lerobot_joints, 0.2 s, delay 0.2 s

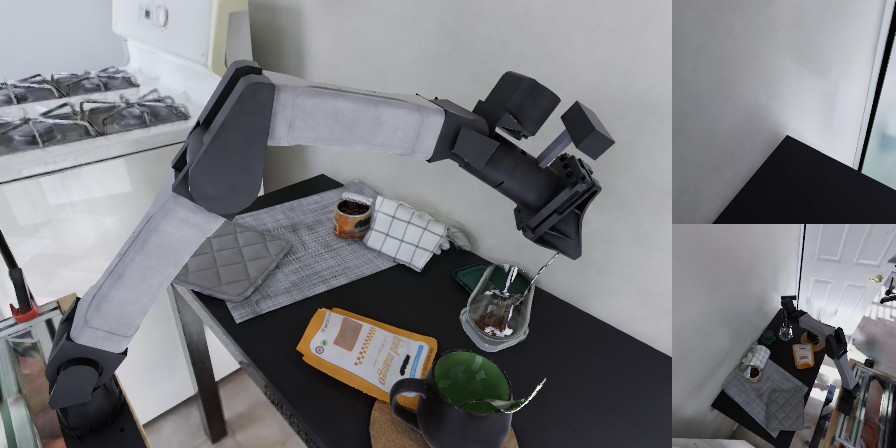R joints -21 131 119 -20 27 19, 557 -279 193, 55 -69 -47, -80 -59 -6, 11. Camera 29 -422 510, 54 65 -54, 77 -64 2
{"j1.pos": -20.6, "j2.pos": 130.8, "j3.pos": 119.0, "j4.pos": -20.0, "j5.pos": 27.3, "j6.pos": 19.4, "grip.pos": 15}

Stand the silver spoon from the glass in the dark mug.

{"j1.pos": -16.5, "j2.pos": 118.3, "j3.pos": 112.8, "j4.pos": -12.2, "j5.pos": 33.8, "j6.pos": 11.3, "grip.pos": 0}
